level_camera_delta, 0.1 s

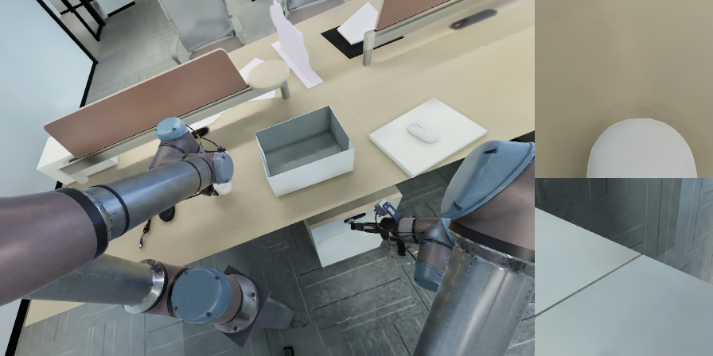R 95 891 322, -75 56 35, -64 -75 -18, 0. L -370 700 452, 0 100 -1, 26 1 97, 58. Camera 1012, -21 82 53, 97 25 0

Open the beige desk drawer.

R500500500500500500500 L500476501501485500460
